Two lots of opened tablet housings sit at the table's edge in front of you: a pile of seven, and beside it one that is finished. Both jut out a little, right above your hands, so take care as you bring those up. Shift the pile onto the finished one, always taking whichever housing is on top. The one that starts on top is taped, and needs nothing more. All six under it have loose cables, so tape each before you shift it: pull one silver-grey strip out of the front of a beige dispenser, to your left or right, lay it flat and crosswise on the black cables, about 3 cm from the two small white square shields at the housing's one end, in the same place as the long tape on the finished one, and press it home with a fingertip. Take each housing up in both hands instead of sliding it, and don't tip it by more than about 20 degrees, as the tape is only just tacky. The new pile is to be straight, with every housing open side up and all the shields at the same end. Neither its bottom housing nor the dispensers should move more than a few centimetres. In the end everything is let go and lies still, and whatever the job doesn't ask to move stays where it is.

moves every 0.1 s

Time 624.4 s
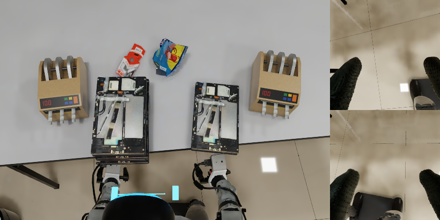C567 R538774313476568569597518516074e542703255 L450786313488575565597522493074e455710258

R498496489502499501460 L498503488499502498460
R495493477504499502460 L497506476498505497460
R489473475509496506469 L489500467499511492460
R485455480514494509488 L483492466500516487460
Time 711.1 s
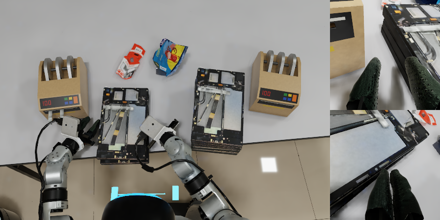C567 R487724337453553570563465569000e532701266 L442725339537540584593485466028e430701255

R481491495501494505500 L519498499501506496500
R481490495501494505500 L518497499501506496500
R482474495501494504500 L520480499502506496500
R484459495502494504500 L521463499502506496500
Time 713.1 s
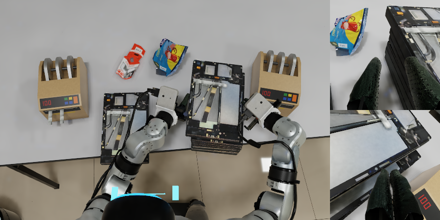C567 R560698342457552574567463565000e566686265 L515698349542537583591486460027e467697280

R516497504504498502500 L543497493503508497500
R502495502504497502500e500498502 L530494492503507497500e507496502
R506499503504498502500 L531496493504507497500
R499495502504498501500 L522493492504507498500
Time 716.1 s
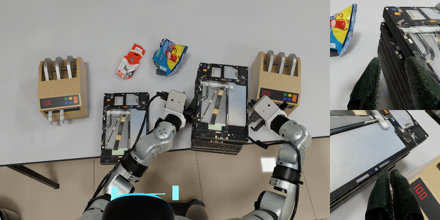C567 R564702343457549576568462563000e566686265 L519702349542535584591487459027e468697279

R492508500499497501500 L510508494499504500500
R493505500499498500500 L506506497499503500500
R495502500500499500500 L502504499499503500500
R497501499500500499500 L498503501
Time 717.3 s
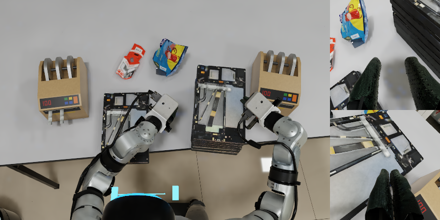C567 R554692341454549574565462566000e566687265 L503703341537554575577527442028e454691285

R460493499499502498500 L450506486500501530500
R459501499498502497500 L450504488500499527500
R459504500498502496500 L450502488500498526500
R459508500498502496500 L446502484499497526500
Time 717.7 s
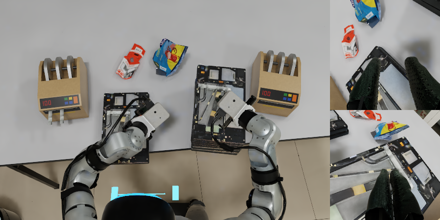C567 R535690340452549572563462568000e561689269 L488703336521563575561551440028e445683287

R460511499498503496500 L444503480498497527500
R461515499498503496500 L442503481498496526500
R462518499498503496500 L444501483498495524500
R463521498498503496500 L446501488499494522500e473459489
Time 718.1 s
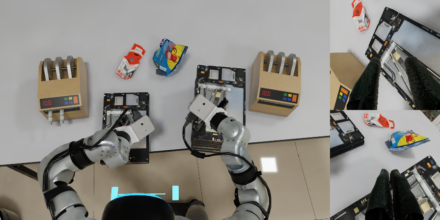C567 R517694339451551570561462570000e553692272 L470704329500568573543566439028e434671286

R464523498498503496500 L446501492501492521500
R465526497499502497500 L442506494500490522500
R466528497499502497500 L435507496500488523500
R470533496499502497500 L430507502502487525500
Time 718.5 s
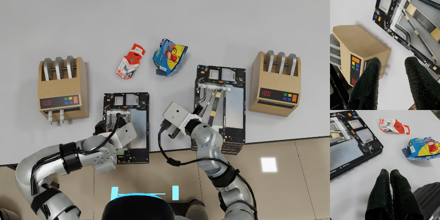C567 R502702337449552568559464572000e544696272 L452707325477567570528574439028e428661282

R471536495499502497500 L429505507503487526500
R476538493499501498500 L430504515505487526500e495502495
R480538493 L429505519505486525500e498502498
R487534494500501499500 L437506523506488521500
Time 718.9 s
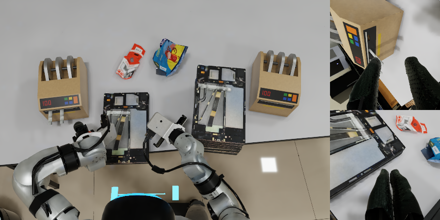C567 R492714334448553567559465573000e538700267 L432712327453559566514578439028e427662281

R491531494 L446506525506491517500
R497524496500501499500 L459503524506494511500
R498519496 L467501522506496507500
R501512498 L477495516507497504500
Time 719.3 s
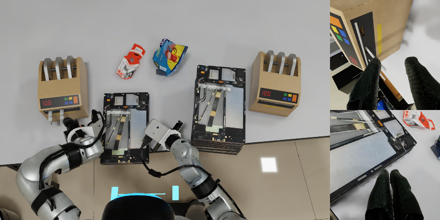C567 R490720333448552568559465573000e536702264 L423718333446555564509579440028e428664282

R501509498 L483491512507497503500
R501506498 L486488508506497503500e500496500
R502506498 L486488506506496504500
R502506498 L487489505505496503500
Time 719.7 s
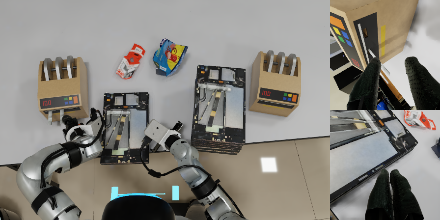C567 R490721333448552568559465573000e536702263 L422718334446554565509580441028e429663283

R502506498 L487490504505496503500
R502504499 L491491504504498502500
R501503499 L494493504503499502500
R501502500 L497497502
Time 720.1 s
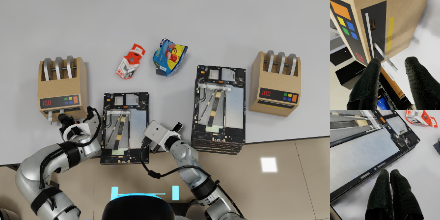C567 R490722332448553567559465573000e536702263 L419716335443550565509582444028e428663282

L498498501
hold
hold
hold
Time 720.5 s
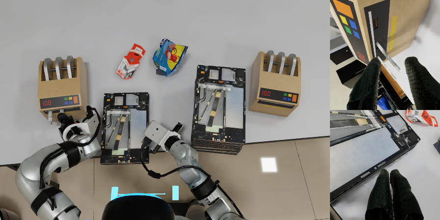C567 R490722332449553567559465573000e536702263 L419715335443549565508583444028e428663282

L500500500500500500472
L500500500500500500472
L500500500500500500486
hold
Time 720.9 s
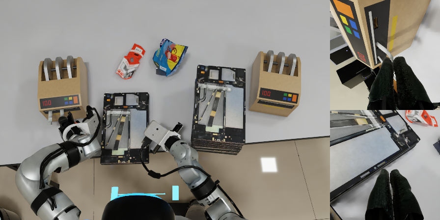C567 R490722332449553567559465573000e536702263 L419715335443549565508583445001e428663282

hold
hold
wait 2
L502499486
L503498473
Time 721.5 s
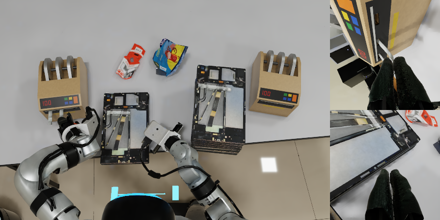C567 R490722332449554567559465573000e536702263 L419714333442548566508584446001e427663281

L506499462
L507499459
L512497469501502496500
L516497478502504492500e491491488
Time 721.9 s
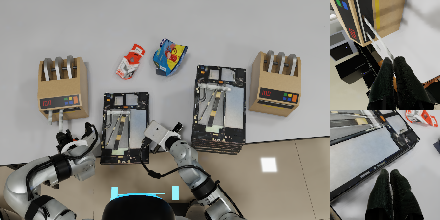C567 R490722332449554567559465573000e536702263 L420713321443548567509584447001e422664275

L530497492507512483500e490489485
L541501498509518477500
L548501510509525476500
L551498521510528476500
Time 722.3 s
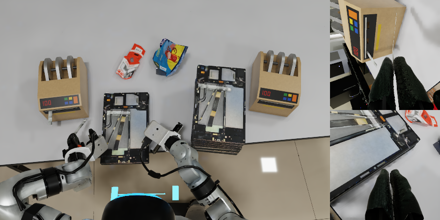C567 R490722332449553567559465573000e536702263 L432712322470552580522585452001e418660269

L547494531507532484500
L544490537505535490500
L536489539503537501500
L527489537501537509500
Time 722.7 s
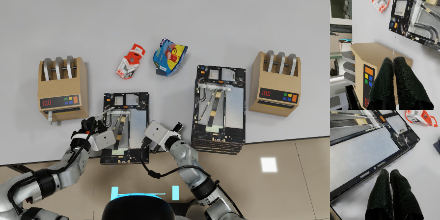C567 R490722332449553567559465573000e536702263 L445709333506549587516585451001e417659266

L522491532501538517500
L519492527501538521500
L517494520502537524500
L516495516503537525500
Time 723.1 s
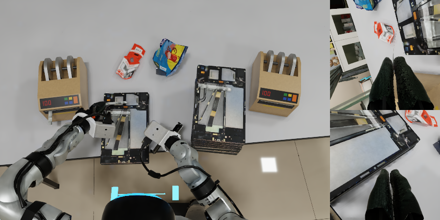C567 R490722332449553567559465573000e536702263 L454705344537552577468585457001e420657271

L515497509504537525500
L515499504505537525500
L513502498505533521500e512501516
L512504496504529518500e511502514
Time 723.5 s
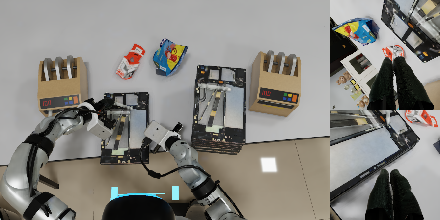C567 R490722332449553567559465573000e536702263 L460705345552561560432572485001e425656278

L507508497503519511500
L503513499503511506500
L494521500502504501500
L489526501
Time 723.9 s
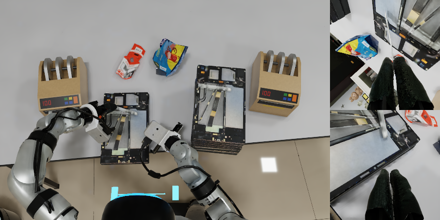C567 R490722332449553567559465573000e536702263 L460712344556564553426567497001e427659281

L484529503
L481529504
L482524504
L482520503
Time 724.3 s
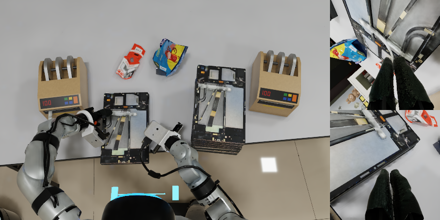C567 R490722332449553567559465573000e536702263 L455722344556564553426567498001e429665283

L489511503
L493504502
L497500501
hold
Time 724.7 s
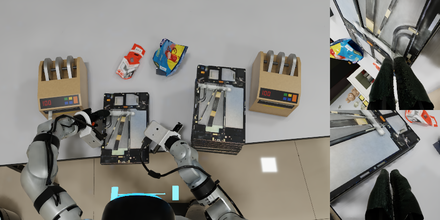C567 R490722332449553567559465573000e536702263 L453724344556563553426567498001e429667283

hold
hold
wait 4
L499499500499500500529
L500497500499500500529
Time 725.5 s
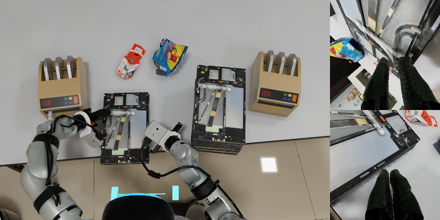C567 R490722332449553567559465573000e536702263 L454723344558562553428569498017e429667283

L498499500499500501519
L495504500499499504500
L494504500499499503500
L494504500499499503500
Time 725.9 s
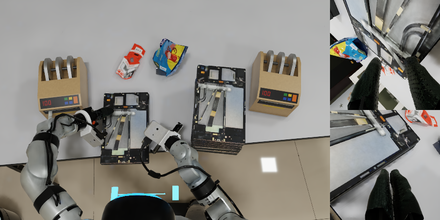C567 R490722332449553567559465573000e536702263 L455722345559561553428570498027e429666283

L494504500499499503500
L494504499500499503500
L489500499503496503500
L483495500506493502500
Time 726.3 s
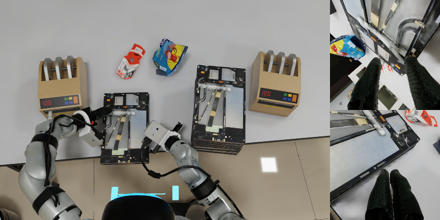C567 R490722332449553567559465573000e536702263 L451722345554563556426567496027e428666282

L488490501506490500500
L506483504507491495500
L519482512506482490500
L523482519506472487500
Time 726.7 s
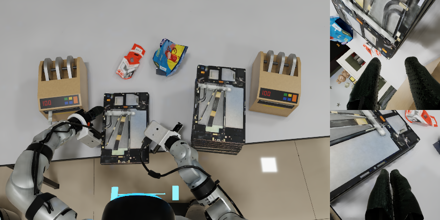C567 R490722332449553567559465573000e536702263 L447721346540560569427567484028e424665277

L525485521506465484500
L524486520506462483500
L519486517505460481500
L516486514504459480500
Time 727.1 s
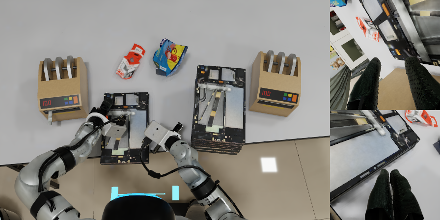C567 R490722332449553567559465573000e536702263 L454720352513554583454577457028e427670280

L511487509501460477500
L508487505500462474500
L504487500498465469500e515519506
L504487498497469466500
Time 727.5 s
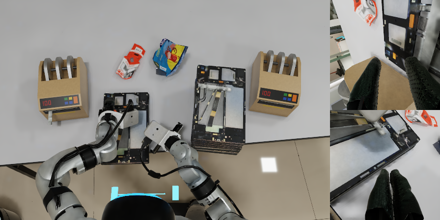C567 R490722332449553567559465573000e536702263 L455721351489559580502580440028e434677284

L504485497497473463500
L506484497498477461500
L507486497499480459500
L509486498499481458500
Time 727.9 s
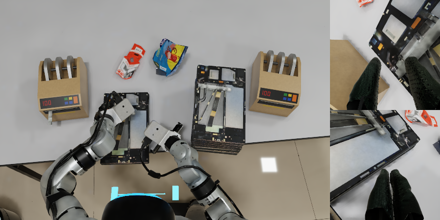C567 R490722332449553567559465573000e536702263 L455722347494572569554561442028e434683281

L509486502500483461500
L508486504501485466500
L504489506502488475500
L503491506503491482500
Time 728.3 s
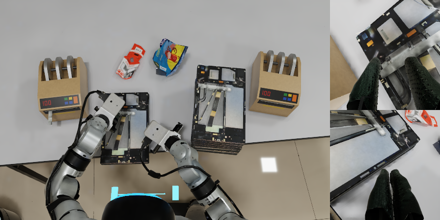C567 R490722332449553567559465573000e536702263 L457723345509576565581532451028e434688278

L502493507505495491500
L503494508506498496500
L503495508506500499500
L502497508506500500500
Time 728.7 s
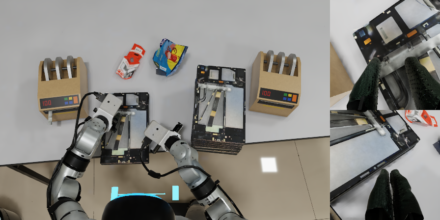C567 R490722332449553567559465573000e536702263 L457724345512575565585527454028e434690277

L502499506504500500500
L501502503
L501506499501500501500
L501508497499500502500
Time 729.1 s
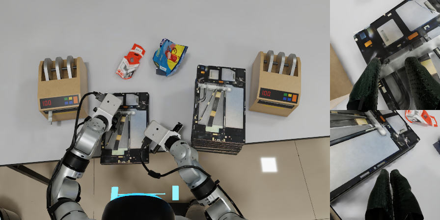C567 R490722332449553567559465573000e536702263 L457724346513574566585527454028e434690277

L501511495498500502500
L501513493497500502500
L501514493497499502500
L500515491496499502500
L500515491496499502500
L500514492497499502500
L500514492497499502500
L500514492497499502500
L501508497499500502500
L501501501501500501500
L502496503503500501500
L502490505504500501500
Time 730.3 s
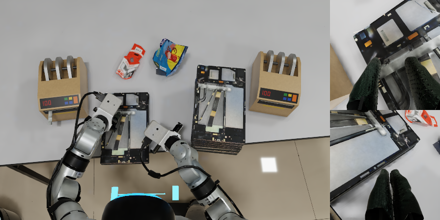C567 R490722332449553567559465573000e536702263 L457724346513574566585527454028e434690277

L502486504504500501500
L502483504504499501500
L495482503506503497500
L489481504510506492500
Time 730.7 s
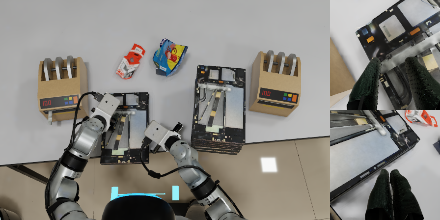C567 R490722332449553567559465573000e536702263 L456724345512575565585526454028e433689277

L483484500515509483500
L482486495519510476500
L482484489521501472500
L482484484518491471500
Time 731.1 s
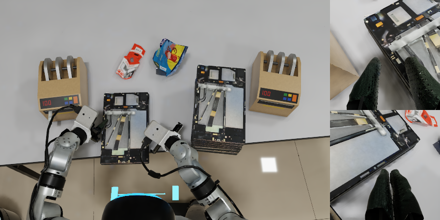C567 R490722332449553567559465573000e536702263 L448725339535558574587508452028e424692261

L483485483513486473500
L485486485510485477500
L488488492508488484500
L490489497507491489500
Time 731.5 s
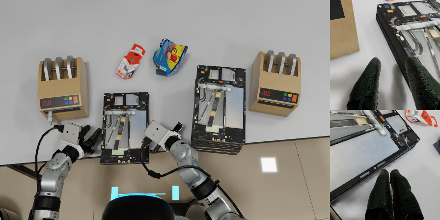C567 R490722332449553567559465573000e536702263 L443726332536545582593486466028e424696249

L494487503507495495500
L496489503505497498500
L498490503504498500500
L499490503504498500500
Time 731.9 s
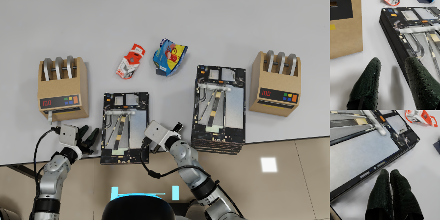C567 R490722332449553567559465573000e536702263 L442725332535543583594484469028e425697248

L499490504504499500500
L500490504504499500500
L500493503503499500500
L500494502
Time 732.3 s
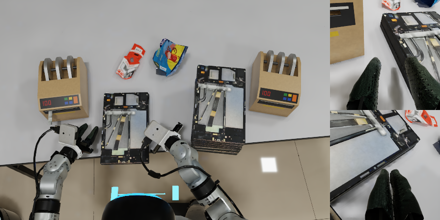C567 R490722332449553567559465573000e536702263 L441724333534540585594485469028e425697248

L500497501
hold
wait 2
R500508505496502498500 L500508506500503499500
R500516511493505495500 L500517511500506497500
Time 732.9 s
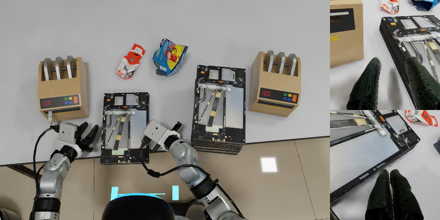C567 R490722333449554567559465573000e536702264 L442723334535538585593484468028e425697248

R501523511492506495500 L500525510499505498500
R503526507493505496500 L500528505498504500500
R501517503496503498500 L503518501498503501500
R495506502 L505509500
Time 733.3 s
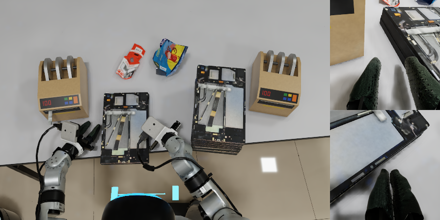C567 R490730336456562565562468572000e532700267 L442730337540538583591482464028e428699254

R488498499500499501500 L511503499499502500500
R483495497500497502500 L516501499500503499500
R482494495500496503500 L517501498500504498500
R478492494500494505500 L519501497500506498500
